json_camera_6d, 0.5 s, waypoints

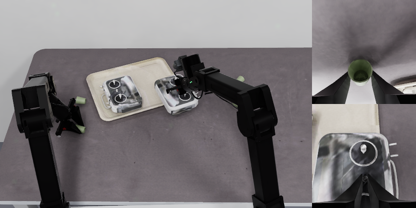R 99 -66 1277, -25 6 97, 92 -28 26, 8. L -283 91 1226, 53 63 57, 16 -73 66, 31. Camera 979, 0 -68 -73
{"right": {"position": [0.099, -0.066, 1.277], "rotation": [-0.291, -0.957, -0.013, 0.924, -0.285, 0.256], "gripper": 0.008}, "left": {"position": [-0.283, 0.091, 1.226], "rotation": [-0.831, 0.262, 0.490, 0.158, -0.734, 0.661], "gripper": 0.031}}

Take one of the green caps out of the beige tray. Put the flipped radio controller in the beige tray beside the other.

{"right": {"position": [0.033, -0.122, 1.311], "rotation": [-0.254, -0.963, -0.093, 0.927, -0.270, 0.261], "gripper": 0.000}, "left": {"position": [-0.284, 0.095, 1.224], "rotation": [-0.895, 0.188, 0.405, 0.157, -0.716, 0.680], "gripper": 0.042}}
